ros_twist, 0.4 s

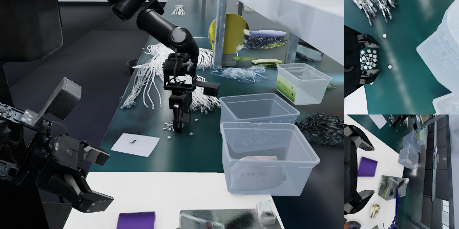R 251 -323 168, 77 23 -59, 27 -96 -2, 107. L 369 156 11, 7 -2 -100, -34 -94 0, 68. Camera 366 -705 507, -3 88 -46, 100 4 0

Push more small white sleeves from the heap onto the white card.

right_twist: {linear: {x: 0.000, y: 0.000, z: 0.000}, angular: {x: 0.00, y: 0.00, z: 0.00}}
right_gripper: {position: 0.107}
left_twist: {linear: {x: 0.000, y: -0.001, z: -0.008}, angular: {x: 0.00, y: 0.00, z: 0.00}}
left_gripper: {position: 0.058}
